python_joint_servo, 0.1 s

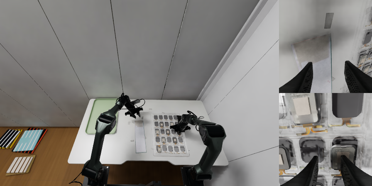R joints 2 114 -56 3 39 2, 311 -281 28, -2 7 -100, -2 -100 -7, 30. L joints -17 137 -110 -31 71 -7, 417 61 85, -16 -46 -87, 6 -89 45, 40. Camera -78 52 977, 65 0 -76, 1 -100 1
right.servo_j([0.038, 1.982, -0.969, 0.050, 0.681, 0.028])
right.gripper.move(0.030)
left.servo_j([-0.291, 2.395, -1.916, -0.534, 1.233, -0.125])
left.gripper.move(0.040)

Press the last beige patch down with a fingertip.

right.servo_j([0.040, 2.010, -0.943, 0.053, 0.637, 0.024])
